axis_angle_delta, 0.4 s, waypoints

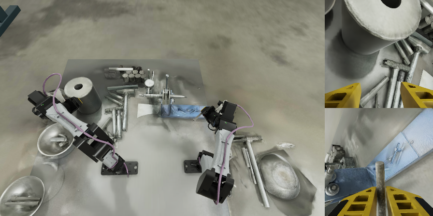R 254 -245 186, 73 24 -64, -40 -61 -68, 10. L 274 447 235, 66 -5 -75, 40 -82 41, 43. Camera -193 20 969, 52 -3 -85, -3 -100 2

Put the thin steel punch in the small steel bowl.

right position: 0.1 14.0 6.1; rotation: -0.07 -0.56 0.83 44.1; gripper: 0.0
left position: 2.7 -14.1 3.8; rotation: -0.03 -0.63 -0.77 28.0; gripper: 4.9
